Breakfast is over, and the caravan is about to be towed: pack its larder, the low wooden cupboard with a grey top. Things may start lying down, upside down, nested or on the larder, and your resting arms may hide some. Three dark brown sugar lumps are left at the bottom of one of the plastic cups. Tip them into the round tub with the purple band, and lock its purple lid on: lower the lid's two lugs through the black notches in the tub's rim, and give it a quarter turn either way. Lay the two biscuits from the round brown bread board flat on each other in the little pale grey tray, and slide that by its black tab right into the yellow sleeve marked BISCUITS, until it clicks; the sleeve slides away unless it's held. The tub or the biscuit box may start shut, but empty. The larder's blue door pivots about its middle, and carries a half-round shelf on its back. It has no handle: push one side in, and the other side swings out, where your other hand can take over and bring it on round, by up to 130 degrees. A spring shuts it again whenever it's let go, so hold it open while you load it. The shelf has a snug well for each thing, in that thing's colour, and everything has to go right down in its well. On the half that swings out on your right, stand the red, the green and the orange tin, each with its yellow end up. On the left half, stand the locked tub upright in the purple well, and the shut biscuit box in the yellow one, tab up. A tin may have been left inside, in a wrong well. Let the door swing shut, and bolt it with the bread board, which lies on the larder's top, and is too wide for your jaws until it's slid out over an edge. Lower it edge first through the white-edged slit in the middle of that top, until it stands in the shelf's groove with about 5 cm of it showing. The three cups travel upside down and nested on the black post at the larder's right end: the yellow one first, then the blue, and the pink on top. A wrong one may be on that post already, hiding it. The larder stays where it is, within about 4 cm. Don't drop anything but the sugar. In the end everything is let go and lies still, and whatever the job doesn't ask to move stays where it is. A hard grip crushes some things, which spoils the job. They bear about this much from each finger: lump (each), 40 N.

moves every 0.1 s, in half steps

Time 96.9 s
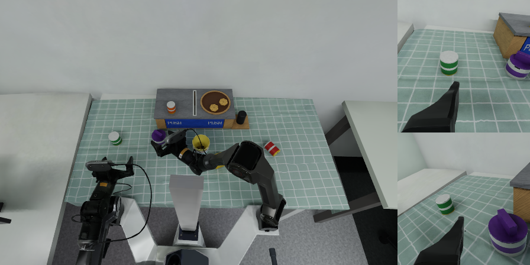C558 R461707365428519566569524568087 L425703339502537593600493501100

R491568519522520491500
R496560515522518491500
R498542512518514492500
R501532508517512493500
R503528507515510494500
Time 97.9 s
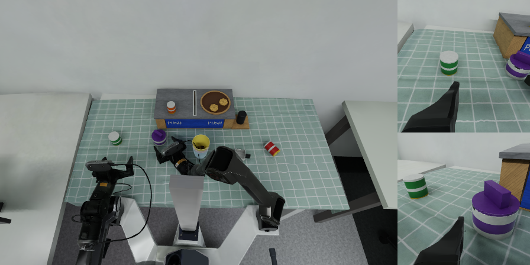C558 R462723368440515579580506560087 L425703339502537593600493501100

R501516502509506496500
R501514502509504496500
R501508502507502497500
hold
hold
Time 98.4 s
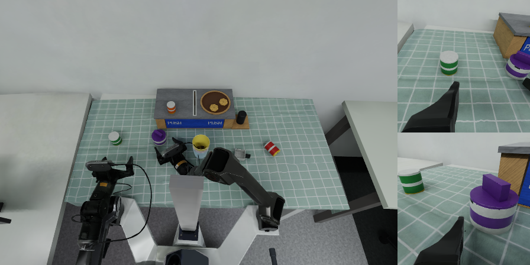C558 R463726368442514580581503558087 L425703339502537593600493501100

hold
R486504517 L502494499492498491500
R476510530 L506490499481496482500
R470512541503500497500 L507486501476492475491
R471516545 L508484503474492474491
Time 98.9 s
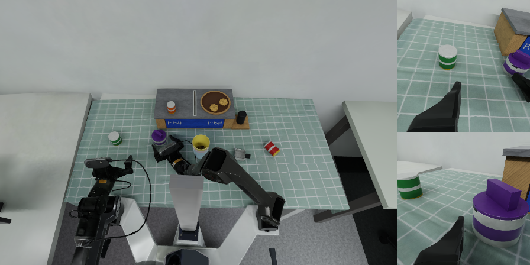C558 R459726373443511581582502557087 L426702339503545589599485504094

R473516540 L509486505471490473491
R477516532 L511488506470488471495
R483514520 L510488509470486471493
R487512514 L509490511471484473495
R492510508 L510492513469484474493
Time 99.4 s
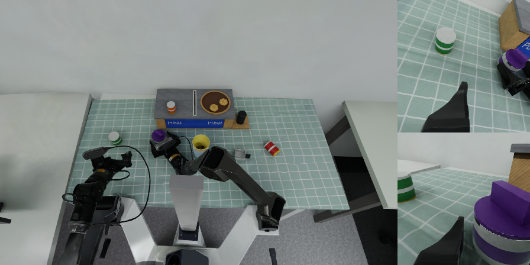C558 R455727378443512581582501557087 L428699340506562579594469517082

R495508504 L513494514470484476495
R496508502 L511494515469482478493
R498508501 L509496516468482481495
R498506501499498498460 L508498518469480483493
R498506501499498498460 L509498520470480485495
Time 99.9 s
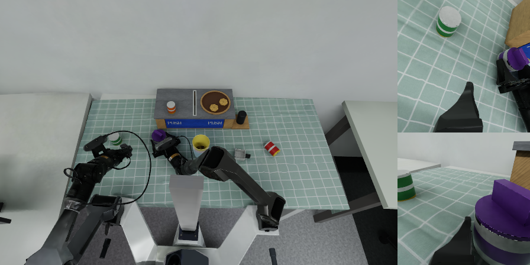C558 R455728378443513581582501558069 L430699344507576564585461536071

R498504501499500498460 L509500522470478485493
R500502500499500498460 L510502524470478485495
R500502500500500500460 L510506524470478487493
R500502500500500500460 L512508523468478487495
R477496482498492501490 L512508523472480490493
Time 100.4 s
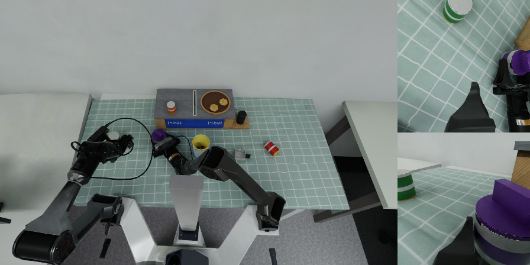C558 R455728379442513581581500558067 L432699349506587548574464557059

R455490461498482501490 L511508521475480491495
R443488453500478500490 L510508518478484494500
R428490437500474500490 L509510516478484494495
R421492432499470503490 L509514516478482494495
R427494436499472503490 L511512515479482496500
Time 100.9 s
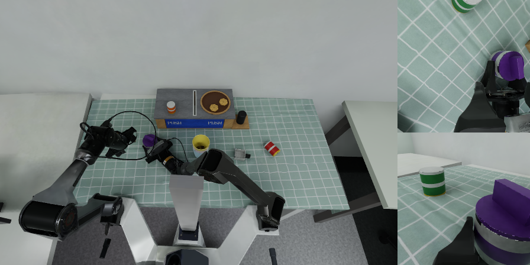C558 R444728370431514571572499569067 L433702353505594534564471571052

R438500446499476503490 L512516519477480497495
R447506453499480503490 L514520522472478497495
R464504467499486503490 L513524525471474497493
R479504476499492503490 L513526525470474500495
R489504485 L513528520472474501493
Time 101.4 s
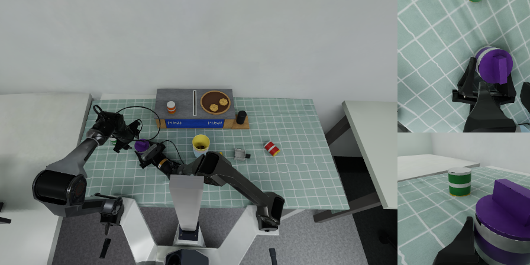C558 R436728364425513564565500576067 L436706359503598518550483585041

R493504488 L512526517475478502495
R494504487 L509524511477480503500
R494504487 L506520508482484503495
R494504487 L505516507485488504495
R495504489 L504514505486490504500
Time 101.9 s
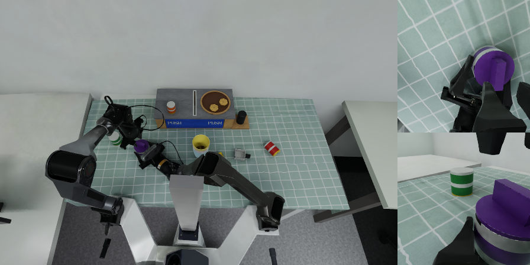C558 R436728363424513564564500577067 L438711362501600506539494592033

R498504494 L504514505486490504500
L504514505486490504500
L503512503489492505500
L502506499493496503500
L500502496
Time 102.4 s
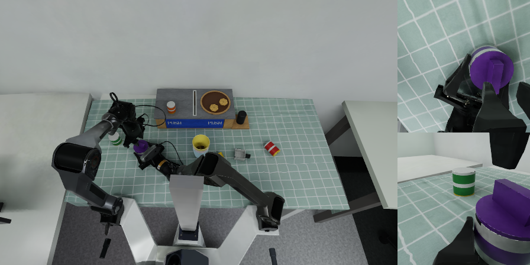C558 R435728363424513563564501577067 L439713363499600500534500594033

L500500496
L500500496
L500500496
hold
hold
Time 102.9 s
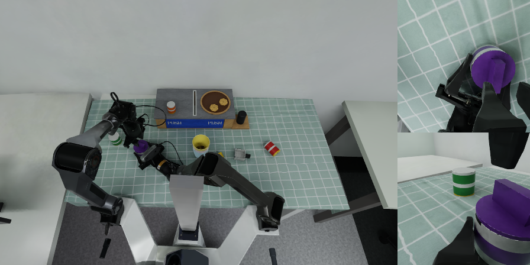C558 R435728363424513563564501577067 L439713363499600499534501594033

hold
hold
hold
L498520501
L497538499
L497536499
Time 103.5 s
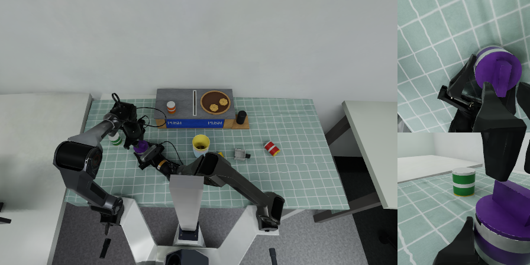C558 R435728363424513563564501577067 L438716361498600497534504594033

L499534503
L500532504
L500528504
L500524504
L500514504
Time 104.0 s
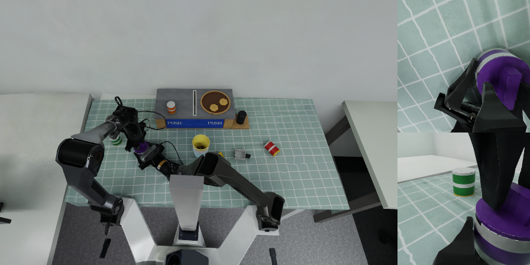C558 R435728363424512563564501577067 L438721362498600497534504594033

L499508503
L499506503
L499506503
L499504503503500501467
L499504503503500501467
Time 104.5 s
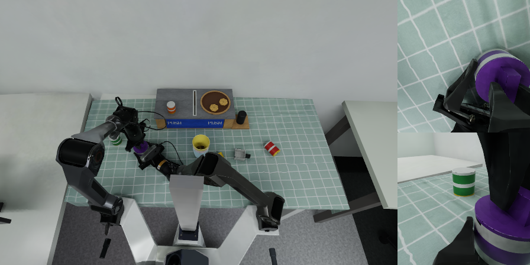C558 R435728363424512563564501577067 L438722362498600498534503594015

L499504503502500499483
L499504498500500500488
L498504496500500500489
L498504496500500500489
L498504496500516500490
L498502496498532501490
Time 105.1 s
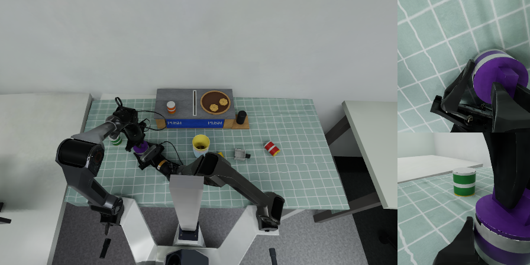C558 R435728363424512563564501577067 L439722362498600499537501593013

L498502496498544501490
L498502496498550501490
L498502496499550503490
L498502496499552503490
L499502498499552503490
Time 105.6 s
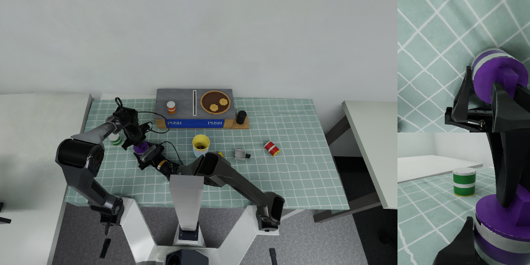C558 R435728363424512563564501577067 L439722362498600500564502577013

L497502499499552503490
L497502497499552503490
L497500497498552501490
L497502497498552501490
L498500496498550501490
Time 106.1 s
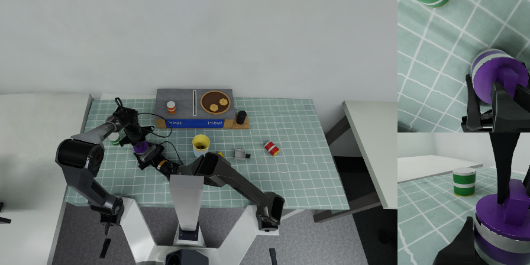C558 R435728363424512563564501577067 L439722362498600500587502550013

L498500496498550501490
L498500496499550503490
L498500496500550500490
L498500496500550500490
L499500498498550501490
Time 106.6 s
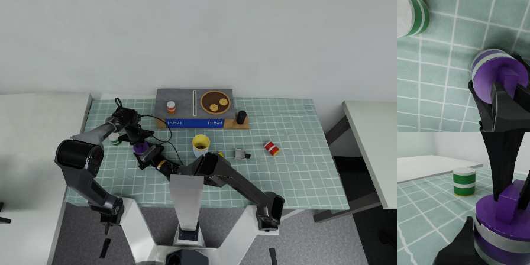C558 R435728363424512563564501577067 L439722361498600501598502518013

L499500498498550501490
L499500498498550501490
L497500499498550501490
L497500499500548500490
L499500498500548500490
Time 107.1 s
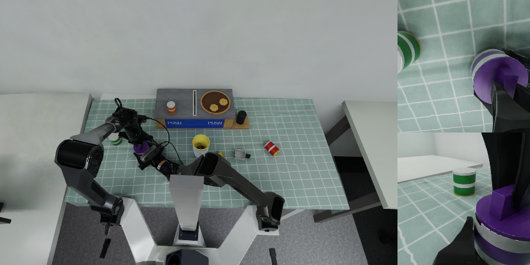C558 R435728363424512563564501577067 L438722361498600502599502484013

L498502496498544501490
L497500499498540501490
L497500499498536501490
L497500497498532501490
L497500499499520498490
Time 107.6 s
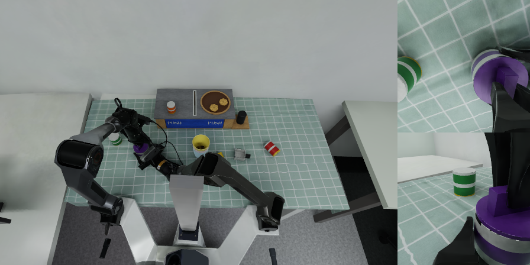C558 R435728363424512563564501577067 L438722361498600502591502459013

L499502498499510498490
L497502497
hold
L497494499
L497488499
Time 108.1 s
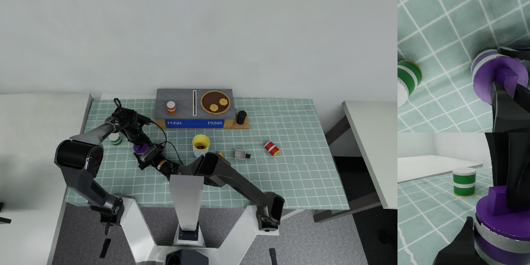C558 R435728363424512563564501577067 L438722361499600502590502457013

L497482499
L497476499
L498472501
L501466502
L501468502
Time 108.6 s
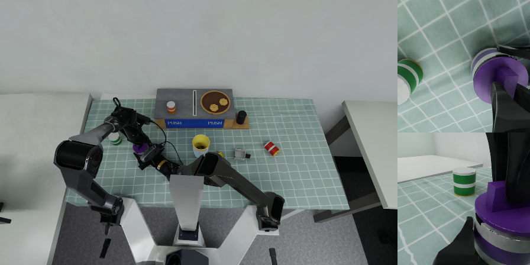C558 R435728363424512563564501577067 L438720360499600501590502456013

L499474503
L500478504
L500480504
L502480504
L502480504
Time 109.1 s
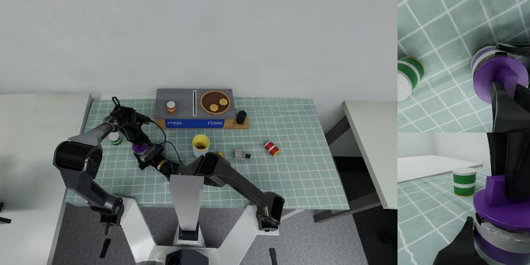C558 R435728363424512563564501577067 L437719360499600501590502456013

L502484506
L502490506
L502496504
hold
hold
hold
